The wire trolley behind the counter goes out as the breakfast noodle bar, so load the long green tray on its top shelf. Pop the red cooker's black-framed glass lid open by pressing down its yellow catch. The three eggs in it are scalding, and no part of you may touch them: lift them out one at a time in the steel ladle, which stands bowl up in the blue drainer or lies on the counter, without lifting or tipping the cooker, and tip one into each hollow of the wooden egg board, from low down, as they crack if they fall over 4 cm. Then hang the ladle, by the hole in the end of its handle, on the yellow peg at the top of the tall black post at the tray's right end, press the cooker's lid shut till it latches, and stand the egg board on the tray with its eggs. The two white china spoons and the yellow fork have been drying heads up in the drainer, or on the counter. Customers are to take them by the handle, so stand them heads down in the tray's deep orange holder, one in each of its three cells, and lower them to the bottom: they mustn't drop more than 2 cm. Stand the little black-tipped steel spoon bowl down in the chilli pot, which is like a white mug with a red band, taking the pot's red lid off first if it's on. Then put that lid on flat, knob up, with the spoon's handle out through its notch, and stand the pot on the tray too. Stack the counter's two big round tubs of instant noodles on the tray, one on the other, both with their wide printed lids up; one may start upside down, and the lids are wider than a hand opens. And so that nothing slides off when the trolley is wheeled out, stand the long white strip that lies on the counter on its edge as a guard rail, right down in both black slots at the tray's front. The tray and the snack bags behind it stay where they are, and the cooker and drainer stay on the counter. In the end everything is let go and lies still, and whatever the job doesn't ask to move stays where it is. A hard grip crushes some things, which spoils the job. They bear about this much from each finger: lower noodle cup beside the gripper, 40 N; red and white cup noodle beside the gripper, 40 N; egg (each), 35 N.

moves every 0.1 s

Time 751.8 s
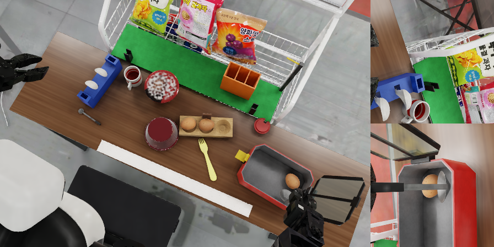C576 R588753261528582549414499551012e531646173 L397745357550571550571500429035e326626299

R500506500
R500503500
hold
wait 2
R501511500
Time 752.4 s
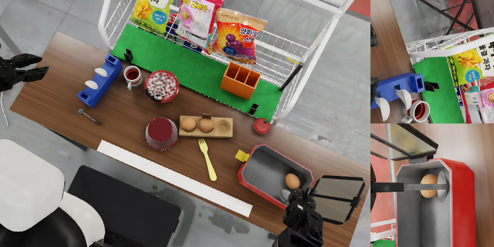C576 R588754261528583549414499551012e531647174 L397745357550571550571500429035e326626299

R501521499
R500523498
R500517498
R501512499
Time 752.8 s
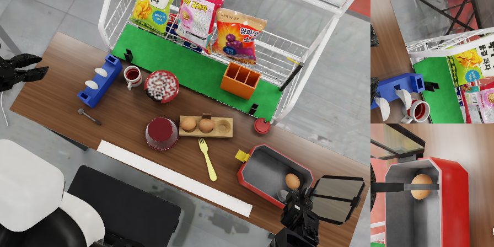C576 R588761261528582549414499551012e534650175 L397745357550571550571500429035e326626299

R500512499
R504507507
R507503513
R510499517
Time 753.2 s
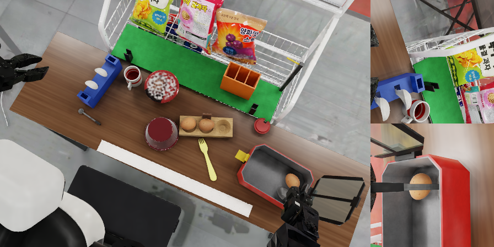C576 R590765264528583549414499551012e536654177 L397745357550571550571500429035e326626299

R511499517
R511499517
R511499517
R511499517
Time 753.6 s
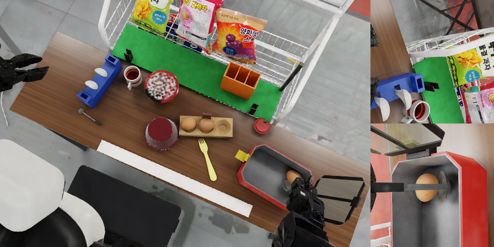C576 R594765270528583549414499551012e540659181 L397745357550571550571500429035e326626299

R510499517
R511498517
R511498518
R503496504507500495490
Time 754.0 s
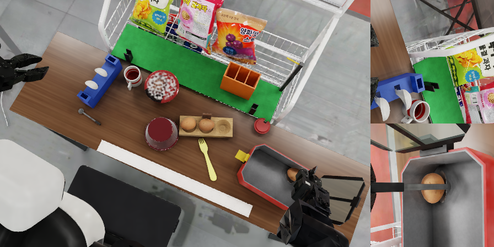C576 R598764277529581551414499551012e541663183 L397745357550571550571500429035e326626299

R494495490513500492490
R485501477513500492490
R481503478513499493490
R482500478513499493490e493490492
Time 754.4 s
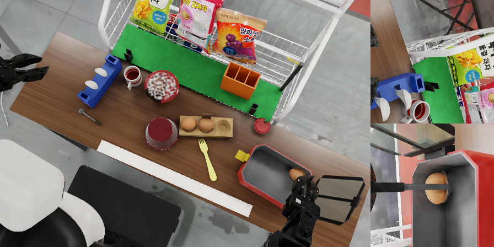C576 R595762271538567564414500551012e537657177 L397745357550571550571500429035e326626299

R484498478513500493490e496496495
R486485479511500494490
R488471481509500495490
R487460489508499496490
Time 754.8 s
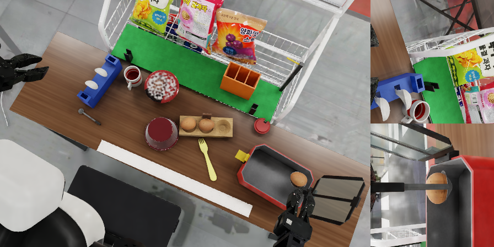C576 R590753263544550575414501550012e533652174 L397745357550571550571500429035e326626299

R482460496508498497490
R475474508505495498490
R469488517502493500490e498490504
R471493519501493500490e501493506
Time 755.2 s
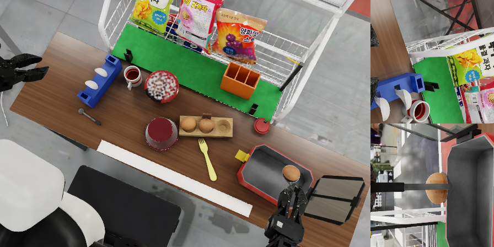C576 R581744265540545580411500545012e530646172 L397745357550571550571500429035e326626299

R472494519500492500490
R470496520500492500490
R472496519500493500490
R472496519500493501490
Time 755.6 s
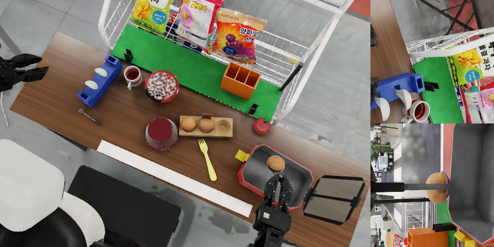C576 R569743273531545584406500535012e530645174 L397745357550571550571500429035e326626299

R469496521500491500490
R471495520501492500490
R472496519500493501490
R469496521500492501490
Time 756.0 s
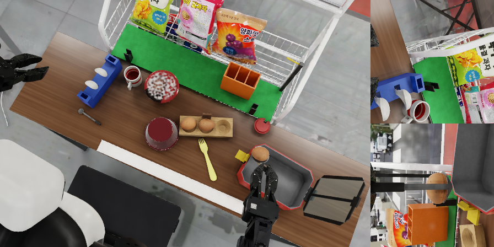C576 R558741280522546586403500524012e531645175 L397745357550571550571500429035e326626299

R470496520500492500490e505499508
R470497520500492500490e506500509
R468497521500492500490
R471496520501492501490
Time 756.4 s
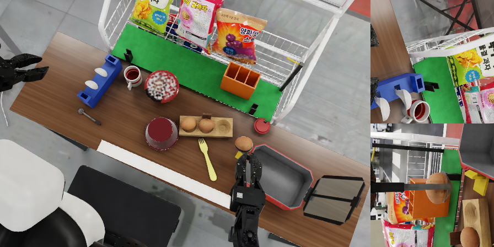C576 R547740288512546588401500514012e533645177 L397745357550571550571500429035e326626299

R472504519500492501490
R472512520499493500490
R477510517499494500490
R487515512499496500490
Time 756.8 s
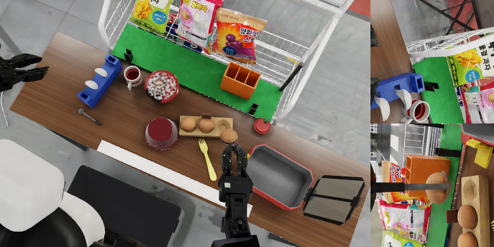C576 R537745295505547588400500505012e537651180 L397745357550571550571500429035e326626299

R494522508
R496525506498499501490
R499514503
R500509502
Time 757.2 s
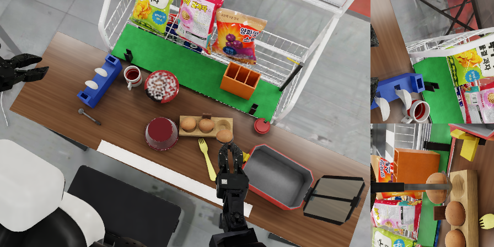C576 R536752297503549587400500504012e540657182 L397745357550571550571500429035e326626299

R500511502
R499512502499500500490
R501510502
R500507502
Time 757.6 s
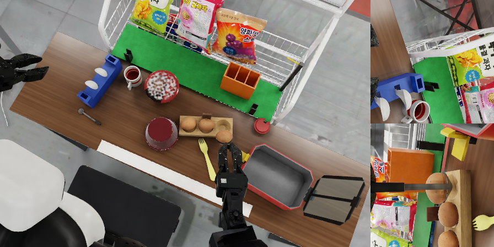C576 R536756297503550587400500504012e541661183 L397745357550571550571500429035e326626299

R500507502
R500507501
R500507501
R500506501499500500490
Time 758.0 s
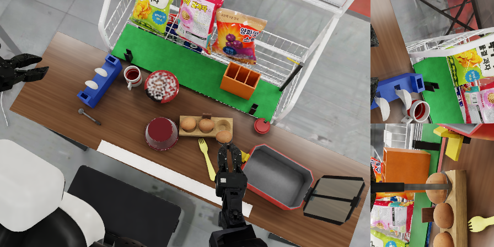C576 R536759298503550587400500504012e542663184 L397745357550571550571500429035e326626299

R499503501
R500500501
R500499502
R500499501
R499499501
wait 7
R500501511493500500490
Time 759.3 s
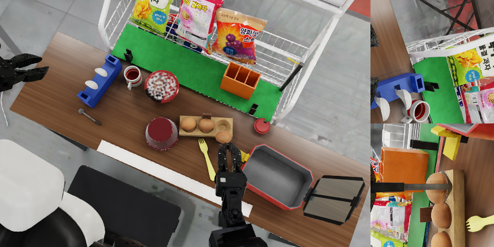C576 R536761298503553585400500504012e542665184 L397745357550571550571500429035e326626299

R501503522486500501490
R500495530485498500490
R501494529486498500490
R503495526486499500490
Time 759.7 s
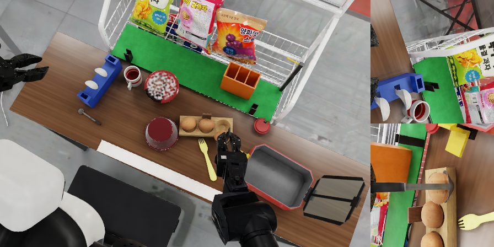C576 R536762307502571571400499503012e544671189 L397745357550571550571500429035e326626299

R503497523486500500490
R504498521486500500490
R504499518487500500490
R504499511492500500490
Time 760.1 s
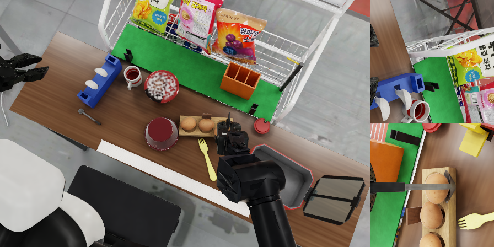C576 R536762315501583556400500502012e547686203 L397745357550571550571500429035e326626299

R504499509493501501490
R504500509492501500490
R503500510492500500490
R503500505496500500490
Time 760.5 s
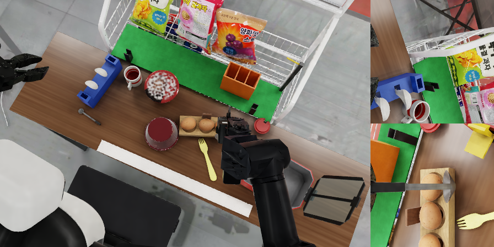C576 R536762318501588548400500503012e546692214 L397745357550571550571500429035e326626299

R503500505496501501490
R502502504494501501490
R502500507494500500490
R503500506494500500490
